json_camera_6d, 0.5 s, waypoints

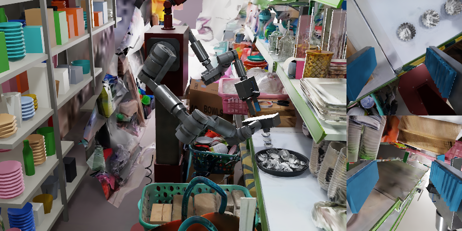R 447 6 1851, 52 -20 83, -82 15 55, 58. L 414 -25 2023, 36 93 7, -57 28 -77, 56. Base. Camera 792, 0 -94 -34
{"right": {"position": [0.447, 0.006, 1.851], "rotation": [0.232, 0.969, 0.088, -0.824, 0.148, 0.547], "gripper": 0.058}, "left": {"position": [0.414, -0.025, 2.023], "rotation": [0.736, -0.238, -0.634, -0.575, 0.276, -0.770], "gripper": 0.056}, "base": [0.000, 0.000, 0.000]}

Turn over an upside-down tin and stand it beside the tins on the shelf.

{"right": {"position": [0.447, 0.007, 1.851], "rotation": [0.232, 0.969, 0.089, -0.824, 0.147, 0.548], "gripper": 0.057}, "left": {"position": [0.396, -0.052, 2.042], "rotation": [0.758, -0.243, -0.605, -0.538, 0.291, -0.791], "gripper": 0.054}, "base": [0.000, 0.000, 0.000]}
